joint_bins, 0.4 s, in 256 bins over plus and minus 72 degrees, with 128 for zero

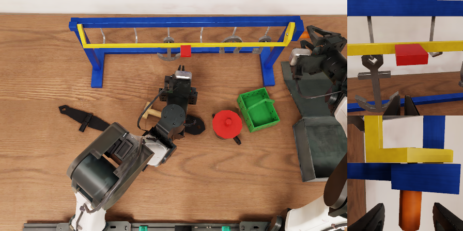R joints -20 102 63 21 -40 -96, 501 -329 239, 91 33 -25, 27 1 96, 46. L joints -41 116 45 74 -33 1, 433 9 179, 99 -12 3, -12 -99 2, 4. Camera 42 35 898, 34 -1 -94, 0 -100 0

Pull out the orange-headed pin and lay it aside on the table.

128 128 128 128 128 128 110 128 128 128 128 128 128 9
